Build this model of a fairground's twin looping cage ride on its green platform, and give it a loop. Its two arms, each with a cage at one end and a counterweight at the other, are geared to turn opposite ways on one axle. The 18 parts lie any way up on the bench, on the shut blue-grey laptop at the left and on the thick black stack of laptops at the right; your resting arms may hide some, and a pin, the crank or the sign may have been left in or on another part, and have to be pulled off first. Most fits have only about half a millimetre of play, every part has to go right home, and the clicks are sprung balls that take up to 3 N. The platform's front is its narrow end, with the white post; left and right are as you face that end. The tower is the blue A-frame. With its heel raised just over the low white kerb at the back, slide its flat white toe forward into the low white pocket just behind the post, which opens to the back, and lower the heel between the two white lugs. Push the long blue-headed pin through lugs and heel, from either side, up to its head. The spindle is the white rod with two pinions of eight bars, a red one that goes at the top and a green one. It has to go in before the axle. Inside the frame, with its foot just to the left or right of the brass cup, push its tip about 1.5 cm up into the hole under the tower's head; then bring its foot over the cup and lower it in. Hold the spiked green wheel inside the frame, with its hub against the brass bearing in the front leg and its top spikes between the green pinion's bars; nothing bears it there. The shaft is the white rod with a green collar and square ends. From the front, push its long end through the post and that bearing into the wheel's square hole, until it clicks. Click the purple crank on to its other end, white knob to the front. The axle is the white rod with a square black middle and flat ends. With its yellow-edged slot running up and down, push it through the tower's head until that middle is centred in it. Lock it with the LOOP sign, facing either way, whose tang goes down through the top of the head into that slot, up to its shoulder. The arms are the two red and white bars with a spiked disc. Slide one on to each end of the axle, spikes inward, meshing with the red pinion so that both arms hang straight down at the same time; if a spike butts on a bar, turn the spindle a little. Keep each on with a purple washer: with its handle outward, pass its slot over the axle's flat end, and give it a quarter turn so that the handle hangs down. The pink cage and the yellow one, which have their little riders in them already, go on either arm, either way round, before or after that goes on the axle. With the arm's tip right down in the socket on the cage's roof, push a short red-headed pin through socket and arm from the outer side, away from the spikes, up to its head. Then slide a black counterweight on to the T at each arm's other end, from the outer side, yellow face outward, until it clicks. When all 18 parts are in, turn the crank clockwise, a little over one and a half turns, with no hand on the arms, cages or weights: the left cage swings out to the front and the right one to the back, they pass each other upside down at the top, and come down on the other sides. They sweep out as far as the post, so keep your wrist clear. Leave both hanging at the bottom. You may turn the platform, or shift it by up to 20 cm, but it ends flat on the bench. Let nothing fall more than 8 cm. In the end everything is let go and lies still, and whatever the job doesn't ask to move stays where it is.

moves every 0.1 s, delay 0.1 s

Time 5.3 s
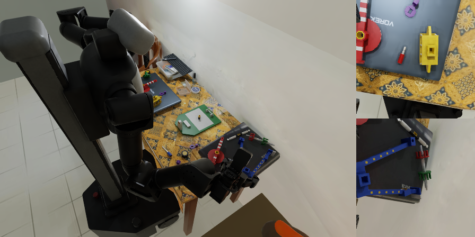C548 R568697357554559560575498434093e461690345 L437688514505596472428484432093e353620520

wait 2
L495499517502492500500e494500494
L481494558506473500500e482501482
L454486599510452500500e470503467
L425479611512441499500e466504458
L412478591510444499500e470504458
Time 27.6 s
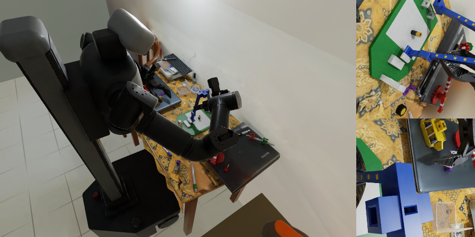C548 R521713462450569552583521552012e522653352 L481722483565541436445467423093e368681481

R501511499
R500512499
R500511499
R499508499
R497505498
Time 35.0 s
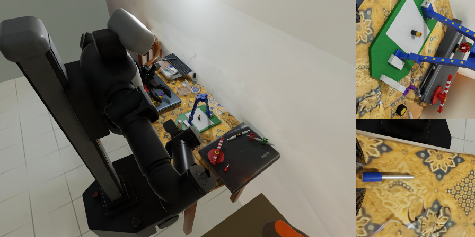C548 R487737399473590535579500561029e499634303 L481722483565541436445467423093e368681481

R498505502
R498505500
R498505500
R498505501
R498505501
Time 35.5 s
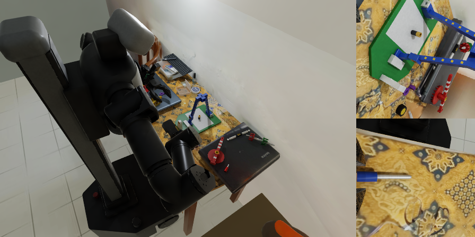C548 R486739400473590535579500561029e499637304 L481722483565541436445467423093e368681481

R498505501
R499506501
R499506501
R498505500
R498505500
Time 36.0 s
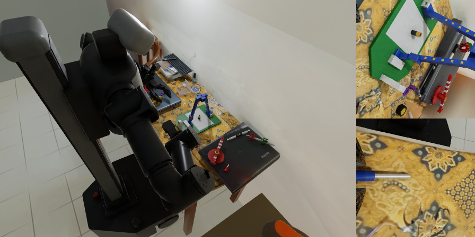C548 R486741401473590535579500562029e499639305 L481722483565541436445467423093e368681481

R498505501
R499503500
hold
hold
hold
R500501499500500500470
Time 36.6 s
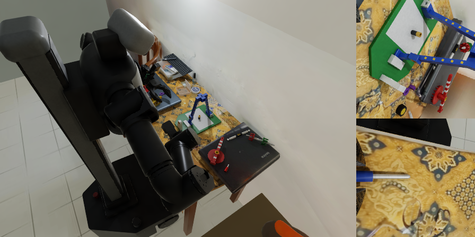C548 R485742401473590535579500561029e499640305 L481722483565541436445467423093e368681481

R500501499500500500471
R500501499500500500479
R500500500500500500486
R500500500500500500486
R500500499500500500486
R500477499
R500453500
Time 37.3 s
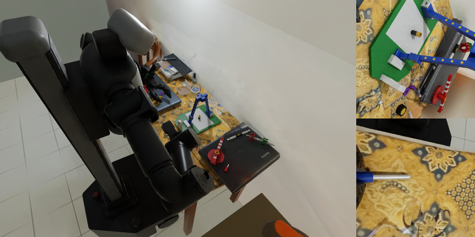C548 R485740400472590534579501561014e499637305 L481722483565541436445467423093e368681481

R502439504
R503439503
R503464502
R504488503
hold
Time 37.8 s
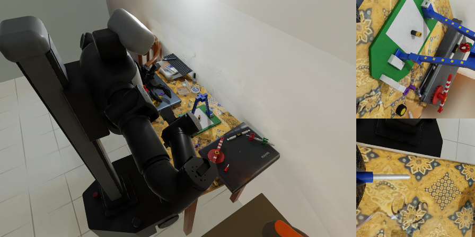C548 R485719401473590535579500561014e499626302 L481722483565541436445467423093e368681481

hold
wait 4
R503500502e501501501
R513502508502500498490e502506503
R526505516503501497490e505512505
R537507523505501496490e507519509
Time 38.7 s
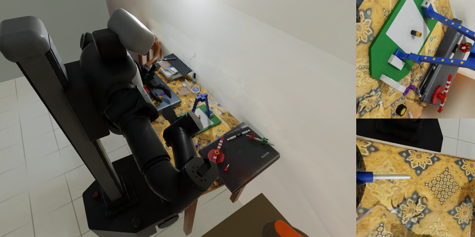C548 R490719404475590537579497561014e501630304 L481722483565541436445467423093e368681481

R549508531506501494490e509524513
R557509534506502493490e511528517
R563507539507502493490e511531521
R567506540507502493490e511533524
R569506540507503493490e510534528
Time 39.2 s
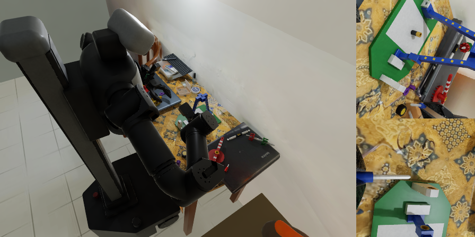C548 R518723422485587548578481559014e506643313 L481722483565541436445467423093e368681481

R567506539507504494490e509534532
R564507536506504495490e508533535
R559508533504504496490e507531538
R553511530503504498490e506529540
R544513528502503500490e504526541
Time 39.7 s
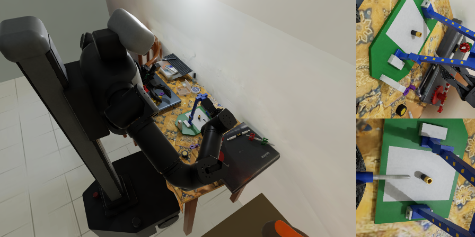C548 R546726439495583555579470553014e509658328 L481722483565541436445467423093e368681481

R536516523e502522539
R527517520500502501490e500519537
R518518516500502503490e499515533
R511517514499502503490e498512529
R507515511499501503490e498509524
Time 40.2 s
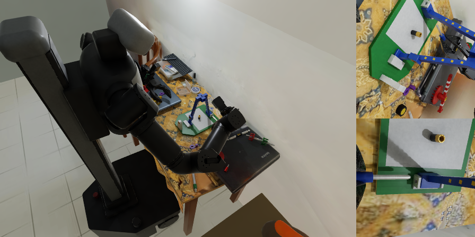C548 R560734450494583556581471551014e510668346 L481722483565541436445467423093e368681481

R502511509e499506518
R503508503499501502490e499503510
R501504501e500501505
R501500501
hold
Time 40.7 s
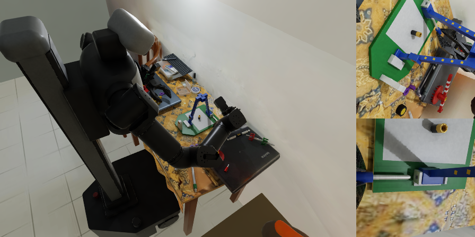C548 R561738453492583555582474551014e509670354 L481722483565541436445467423093e368681481

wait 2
R499501501
R498501502
R497501504
R497501504
R497500504
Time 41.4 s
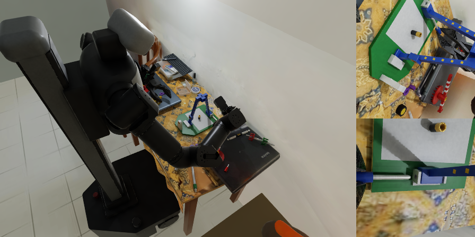C548 R560739454492583555582475551014e509671354 L481722483565541436445467423093e368681481

R498500503
R497500504
R497501504
R497500505
R497501504
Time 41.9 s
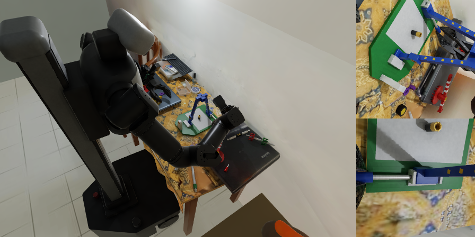C548 R559738456492583555583475551015e509671355 L481722483565541436445467423093e368681481

R497500505
R497500505
R497500505
R497500505
R497500505
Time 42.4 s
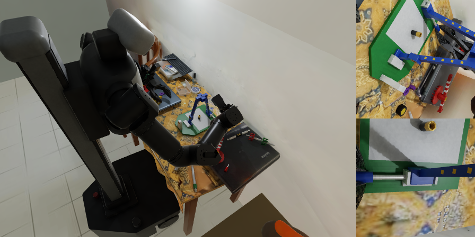C548 R558739458492583555583475551014e509671356 L481722483565541436445467423093e368681481

R497500505
R498500503
R498500503
R498500504
R497500505
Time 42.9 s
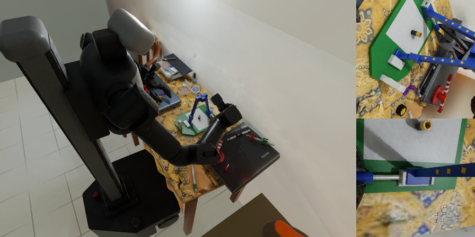C548 R557739459492583555582475551015e508672357 L481722483565541436445467423093e368681481

R497500505
R497500505
R497500505
R497500505
R497500505
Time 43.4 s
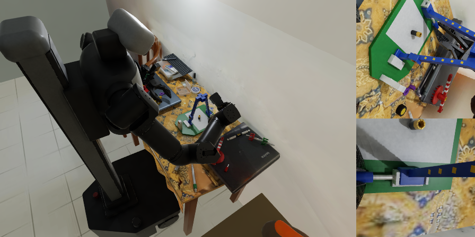C548 R555739461492583555583475550015e508672358 L481722483565541436445467423093e368681481

R497500505
R497500504
R497500504
R497500505
R497500505
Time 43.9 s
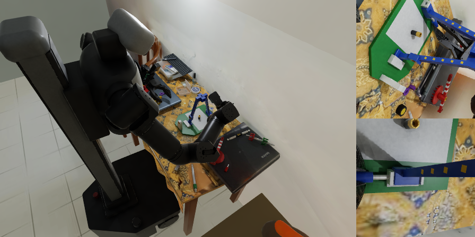C548 R554738463492583555583475550015e508672359 L481722483565541436445467423093e368681481

R497500505
R497500505
R497500505
R497500505
R497500505
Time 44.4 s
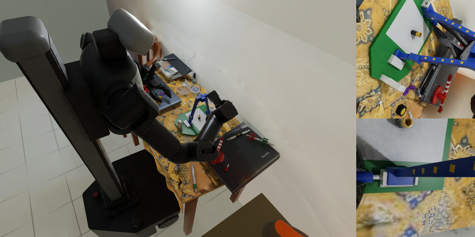C548 R553739465492583555583475551015e508673361 L481722483565541436445467423093e368681481

R497500505
R497500505
R497500504
R497500505
R497500505
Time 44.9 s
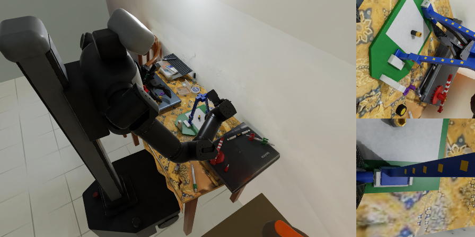C548 R552738467492583555583475550015e507673362 L481722483565541436445467423093e368681481

R498500504
R499500502
R499500502
R499500502
R499500502
R499500502
R499500502
R499500502
R499500502
R499500502500500499514
R499500502500500499509
R498500502500500500507
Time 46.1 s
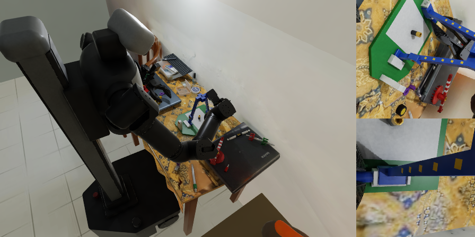C548 R552738468493583555582474550021e507673362 L481722483565541436445467423093e368681481

hold
hold
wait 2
R500478494
R502455488
R505441487
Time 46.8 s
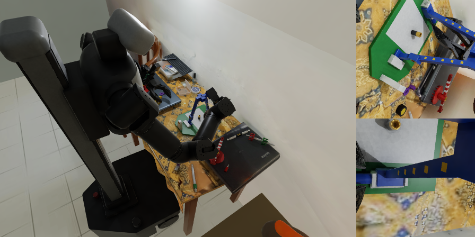C548 R551731465492584554583476551022e508672360 L481722483565541436445467423093e368681481

R506440488
R504464494
R503487499
hold
hold
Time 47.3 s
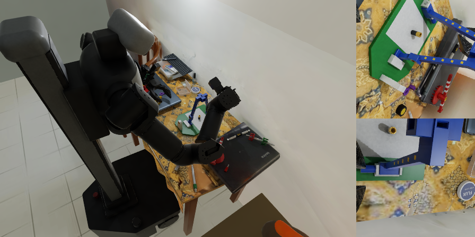C548 R552716462492583555582474550022e512668356 L481722483565541436445467423093e368681481

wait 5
R504500499499499499500e502498501
R514502495497497496500e505495503
R529504489494494491500e510490505
R541505482490492487500e514485507
R550506473485490485500e517481509
R556505464482489484500e519477511
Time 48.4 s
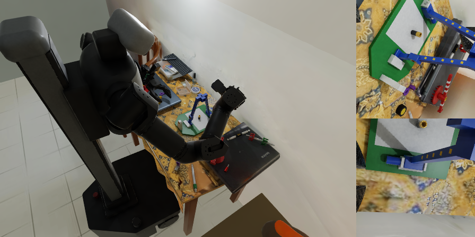C548 R567718455501591542570470565022e516663358 L481722483565541436445467423093e368681481

R560503455479489485500e519475510
R560500446477490486500e518473510
R557495441476491488500e517473509
R549491440476492490500e514475507
R541488444479494492500e511478506
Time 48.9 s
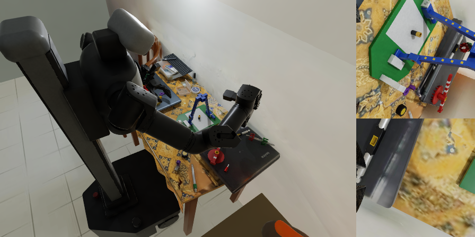C548 R594719428519598504549487586022e524652362 L481722483565541436445467423093e368681481

R530489455484496495500e508483504
R518492471490498497500e505489503
R508495489496500499500e502495502
R502498498
hold
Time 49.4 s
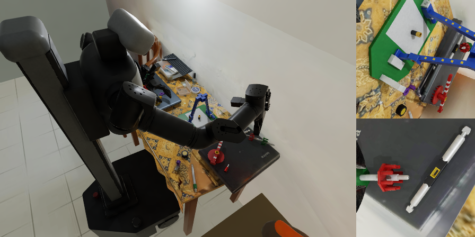C548 R602716416523597490546498589022e526647364 L481722483565541436445467423093e368681481

hold
hold
R501503500499500500505
R502507500499500500505
R502507500
R502506499
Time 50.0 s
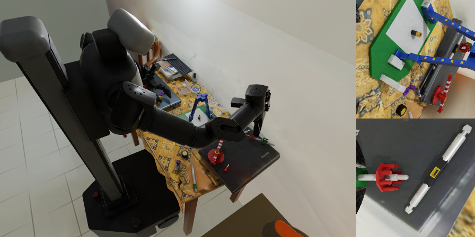C548 R603718415523597489546499589026e526647365 L481722483565541436445467423093e368681481

R502506500
R502507500
R502507499
R502506499
R502505499
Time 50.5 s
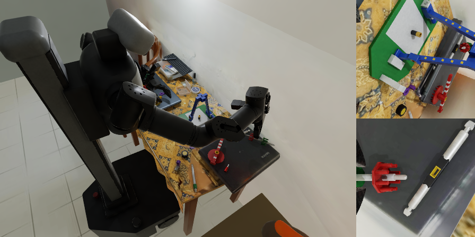C548 R603721415523597489546499589026e526647366 L481722483565541436445467423093e368681481

R501504500
R502504500
R502505500
R501505500
R501504499
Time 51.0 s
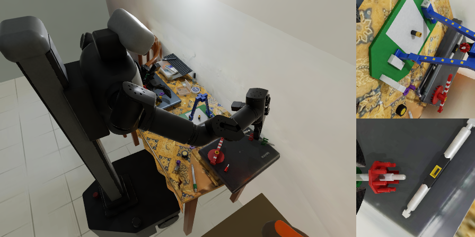C548 R604724415523597489546499589026e526647367 L481722483565541436445467423093e368681481

R501504500
R502505499
R502505500
R502504500
R501504500
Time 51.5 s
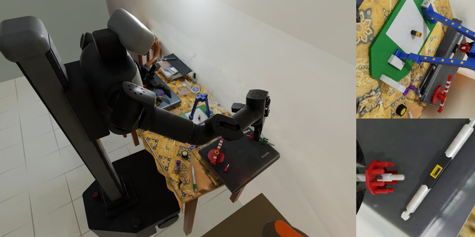C548 R605726415523597489546499589026e526647368 L481722483565541436445467423093e368681481

R501502500
hold
hold
hold
R500500500500499499474
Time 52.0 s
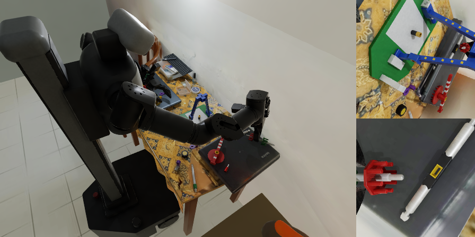C548 R605727415523597489546499589026e526647369 L481722483565541436445467423093e368681481

R500500500500500500474
R500501499500500500482
R500501499500500500491
R499501499500500500491
R499501499500500500491
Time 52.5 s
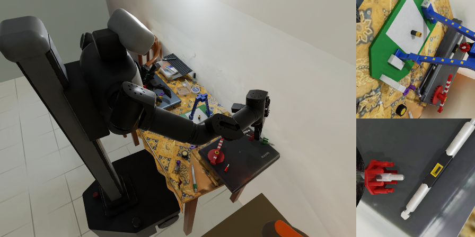C548 R605726415524597489545499589009e526647368 L481722483565541436445467423093e368681481

R500489499
R500476498
R501468500
R502466501
R501480501
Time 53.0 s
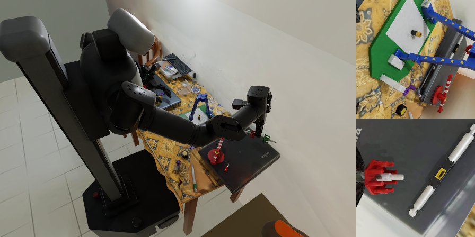C548 R604716414523597489545500589009e527646366 L481722483565541436445467423093e368681481

R502493501
hold
hold
hold
hold
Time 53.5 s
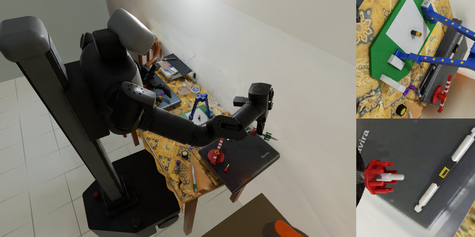C548 R605714415524597489545499589009e527645365 L481722483565541436445467423093e367680480

L501501499503499499500e497499498
L506501495509498497500e491496495
L511499489516497494500e484491492
L514491484519496491500e479488491
L514481481518495490500e478486491
L512476481514496490500e481487492
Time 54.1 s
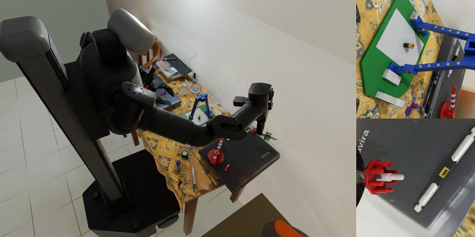C548 R605714415524597489545499589010e527645365 L488720481574547453450492414093e362678478

L507481485508498492500e487491495
L501492492503500497500e494495498
L498500497
hold
hold
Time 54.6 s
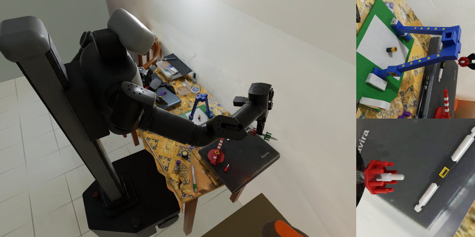C548 R605714415524597489545499589010e527645365 L490714477580545460452506412093e357675475

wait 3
L502503499502499500500e500500499
L508509499508496498500e499500496
L514512496515494494500e497499493
L516510487518495491500e496498490
L514503479517496490500e496498489
L511496476513497490500e496498490
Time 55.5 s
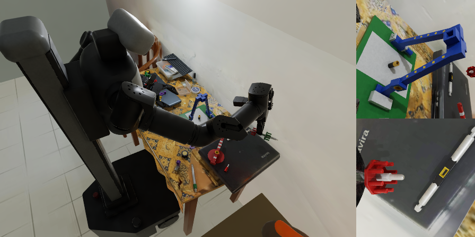C548 R605714415524597489545499589010e527645365 L497718476588543481463536414093e356674473

L507495480507499493500e497499493
L502499489502500497500e499500496
L500500497
hold
hold
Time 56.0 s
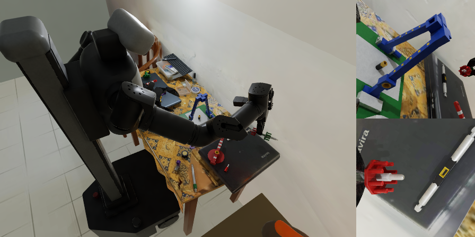C548 R605714415524597489545499589010e527645365 L499716470591539484467544417093e355673471

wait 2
R495499505503501502491e500501500
R483497519510504507491e498505497
R468494533518508513491e495511494
R457487542523510518491e493516491
R451477543526510521491e491519488
